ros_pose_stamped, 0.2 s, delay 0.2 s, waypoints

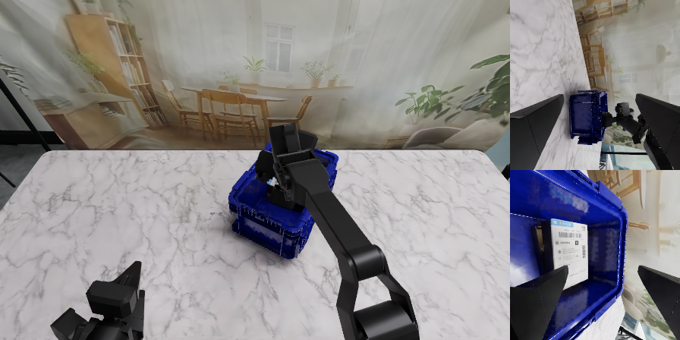R 605 -103 173, 75 -16 -64, 58 -29 76, 86. L 285 202 198, 98 -8 -20, 19 -16 97, 86. Camera 87 -10 707, 69 1 -73, 2 -100 0
right_pose: {position: {x: 0.6053, y: -0.1033, z: 0.1731}, orientation: {x: 0.748, y: 0.509, z: 0.296, w: 0.306}}
right_gripper: {position: 0.0860}
left_pose: {position: {x: 0.2853, y: 0.2025, z: 0.1984}, orientation: {x: 0.606, y: 0.484, z: 0.459, w: 0.434}}
left_gripper: {position: 0.0859}

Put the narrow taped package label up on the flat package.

right_pose: {position: {x: 0.5831, y: -0.0924, z: 0.1959}, orientation: {x: 0.746, y: 0.508, z: 0.297, w: 0.311}}
right_gripper: {position: 0.0859}
left_pose: {position: {x: 0.2856, y: 0.2018, z: 0.1983}, orientation: {x: 0.608, y: 0.482, z: 0.457, w: 0.435}}
left_gripper: {position: 0.0860}
